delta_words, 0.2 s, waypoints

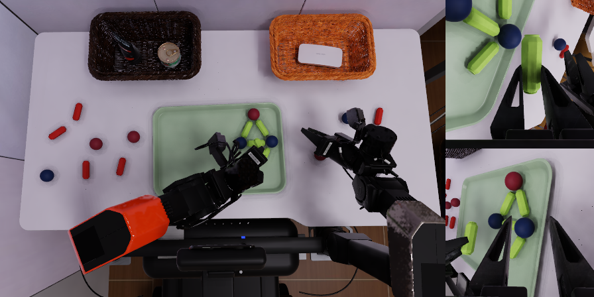R 227 772 163, -64 48 60, 68 71 16, 35. L 99 769 110, 55 62 56, 50 -78 38, 17. Camera 874, 0 99 15, 100 0 0

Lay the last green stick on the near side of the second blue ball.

R right 19 down 5 near 14 tipaway 7 ccw 4 tipright 19 open 1 L left 7 down 5 near 8 tipnear 2 ccw 1 tipleft 14 close 17
